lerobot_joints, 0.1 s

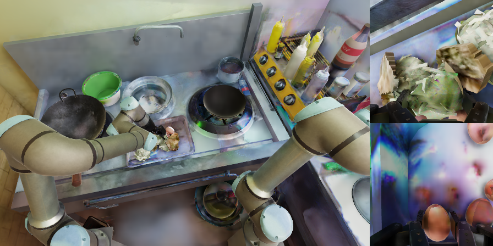R joints 22 -68 97 -119 -91 23, 349 -877 115, 0 0 -100, 100 0 0, 41. L joints 54 -65 111 -144 -107 -25, 507 74 38, -6 -30 -95, 19 93 -31, 78. Camera -121 -46 1085, 56 -3 -83, -9 -100 -2
{"right_j1.pos": 22.3, "right_j2.pos": -68.1, "right_j3.pos": 96.6, "right_j4.pos": -118.9, "right_j5.pos": -90.9, "right_j6.pos": 23.0, "right_grip.pos": 46, "left_j1.pos": 54.1, "left_j2.pos": -65.2, "left_j3.pos": 111.0, "left_j4.pos": -144.5, "left_j5.pos": -106.9, "left_j6.pos": -24.9, "left_grip.pos": 90}

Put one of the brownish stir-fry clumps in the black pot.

{"right_j1.pos": 22.3, "right_j2.pos": -67.4, "right_j3.pos": 97.2, "right_j4.pos": -120.2, "right_j5.pos": -90.9, "right_j6.pos": 23.0, "right_grip.pos": 45, "left_j1.pos": 53.9, "left_j2.pos": -64.4, "left_j3.pos": 111.6, "left_j4.pos": -145.8, "left_j5.pos": -106.9, "left_j6.pos": -25.1, "left_grip.pos": 89}
